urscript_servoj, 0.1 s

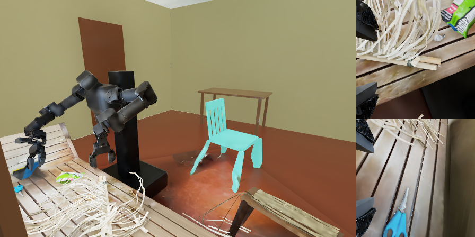R joints -47 -47 62 -98 -98 39 -19, 484 -67 121, 38 55 -74, 39 -82 -41, 74. L joints -30 105 -51 -122 12 -4 -62, 267 380 203, -9 -24 -97, -94 35 0, 69. Camera 802 1329 790, -77 -57 -28, -59 81 0
servoj([-0.8199, -0.8218, 1.0737, -1.7133, -1.7119, 0.6856, -0.3365]) # right
rq_move(27) # right
servoj([-0.5202, 1.8287, -0.8956, -2.1340, 0.2117, -0.0713, -1.0832]) # left
rq_move(42) # left

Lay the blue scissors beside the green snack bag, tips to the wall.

servoj([-0.9450, -0.7589, 1.1441, -1.5621, -1.5320, 0.8009, -0.1384]) # right
rq_move(31) # right
rq_move(39) # left
